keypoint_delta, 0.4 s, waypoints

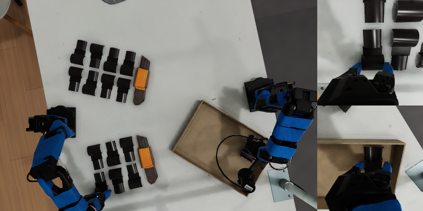R 288 678 -122, 0 100 0, 86 0 -51, 46. L -192 691 -272, 1 100 -2, 98 0 20, 41. Camera 710, -1 100 2, 100 1 0

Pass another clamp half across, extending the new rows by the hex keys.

R503501499523500486475500514 L497501500515500502485500497
